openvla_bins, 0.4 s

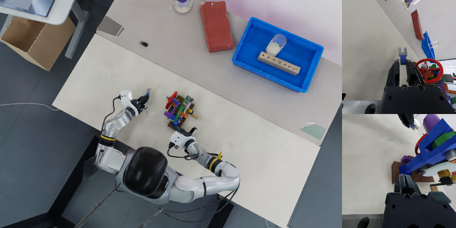R 30 63 1443, -47 -59 65, 55 -78 -31, 0. L -111 -81 1441, 55 -60 57, 68 -7 -73, 12. Camera 1468, 0 -17 -98

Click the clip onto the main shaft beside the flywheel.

128 128 128 128 128 129 0 127 121 130 132 117 128 0
